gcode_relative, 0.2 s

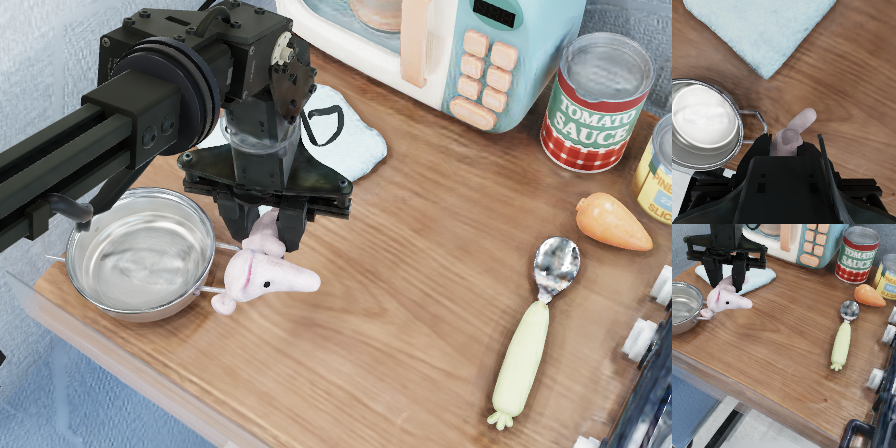R 258 71 85, 0 0 -100, 45 -89 0, 18. Camera 31 -164 574, 43 35 -83, 62 -78 0

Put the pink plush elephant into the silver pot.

G91 G1 X-8.9 Y27.7 Z1.1 A0.0 B0.0 C-0.2 S11.0
